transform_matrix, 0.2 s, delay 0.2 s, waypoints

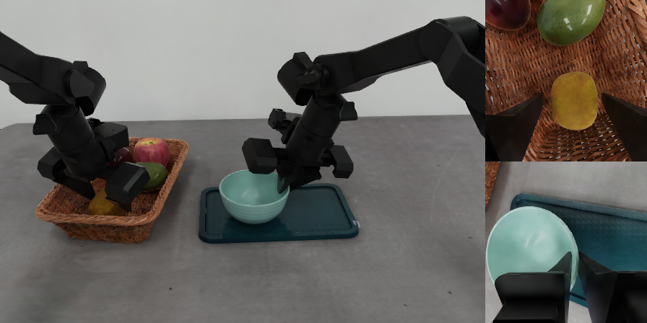R 447 -77 51, 25 29 -92, 26 -94 -23, 5. L 428 223 47, 28 -16 -95, -51 -86 0, 74. Camera -210 29 458, 88 -5 -47, -5 -100 0
right matrix: 0.935 0.258 0.245 0.447 0.182 -0.939 0.293 -0.077 0.306 -0.230 -0.924 0.051; gripper: 0.005
left matrix: 0.817 -0.507 0.276 0.428 -0.480 -0.862 -0.163 0.223 0.320 0.000 -0.947 0.047; gripper: 0.074

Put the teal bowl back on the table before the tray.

right matrix: 0.933 0.254 0.256 0.445 0.175 -0.940 0.294 -0.077 0.315 -0.229 -0.921 0.059; gripper: 0.000
left matrix: 0.819 -0.502 0.278 0.425 -0.476 -0.865 -0.161 0.225 0.322 0.000 -0.947 0.056; gripper: 0.073
